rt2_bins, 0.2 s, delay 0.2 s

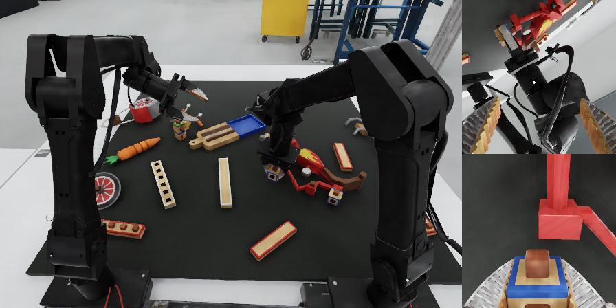R 321 -101 53, 5 1 -100, -46 -89 -4, 31. L 398 120 217, -6 -89 -45, 78 -33 54, 59. Camera -195 -3 566, 75 4 -66, 4 -100 -1

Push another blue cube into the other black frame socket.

0 128 128 128 129 127 128 255 128 128 128 128 128 128 89
